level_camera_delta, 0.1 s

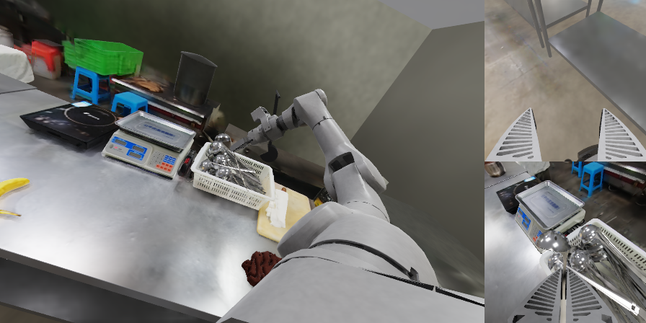R 107 365 765, -47 82 33, 68 9 73, 6. L -460 833 108, -37 85 36, 72 1 70, 119. Base. Head -48 39. Camera 636, 19 46 87, 93 -37 0

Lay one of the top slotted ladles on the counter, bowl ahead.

R460507480488508509494 L500500500 B500500500
